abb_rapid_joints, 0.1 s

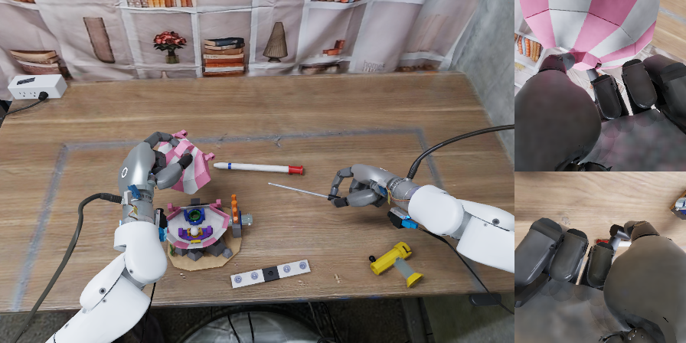R joints -55 -87 -29 -123 25 -16 1, 480 -218 103, -4 57 -82, -93 28 24, 12, tips -43 -153 230, -43 -173 230, -14 -138 140, 5 -143 133, 21 -150 124. L joints 60 37 30 -136 8 52 34, 547 111 232, 60 -60 -53, 70 71 -1, 18, tips -63 154 218, -63 183 219, -32 150 130, -10 154 129, 2 168 110. Camera 34 -9 875, 57 -4 -82, -7 -100 0
T_ROB_R: MoveAbsJ [-55.5,-87.3,-28.7,-123.4,25.4,-15.9,1.0], vmax, fine, tool0;
T_ROB_R: g_MoveTo 11.7;
T_ROB_R: Set_thumb [-43.1,-153.5,229.6];
T_ROB_R: Set_index [-43.3,-173.1,229.8];
T_ROB_R: Set_middle [-14.1,-137.9,139.7];
T_ROB_R: Set_ring [5.0,-143.2,132.9];
T_ROB_R: Set_little [20.5,-149.8,123.6];
T_ROB_L: MoveAbsJ [59.8,37.1,30.5,-136.5,7.5,51.8,33.9], vmax, fine, tool0;
T_ROB_L: g_MoveTo 18.4;
T_ROB_L: Set_thumb [-62.8,154.0,218.4];
T_ROB_L: Set_index [-63.3,182.7,219.3];
T_ROB_L: Set_middle [-32.2,149.6,130.2];
T_ROB_L: Set_ring [-9.6,153.8,128.5];
T_ROB_L: Set_little [2.5,167.8,110.4];

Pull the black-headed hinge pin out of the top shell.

T_ROB_R: MoveAbsJ [-61.6,-83.1,-24.6,-116.9,16.5,-10.3,2.5], vmax, fine, tool0;
T_ROB_R: g_MoveTo 2.6;
T_ROB_R: Set_thumb [-43.2,-153.3,229.6];
T_ROB_R: Set_index [-43.4,-173.3,229.9];
T_ROB_R: Set_ring [5.0,-143.1,133.0];
T_ROB_L: g_MoveTo 10.8;
T_ROB_L: Set_thumb [-62.9,153.8,218.5];
T_ROB_L: Set_index [-63.2,182.5,219.2];
T_ROB_L: Set_middle [-32.2,149.7,130.0];
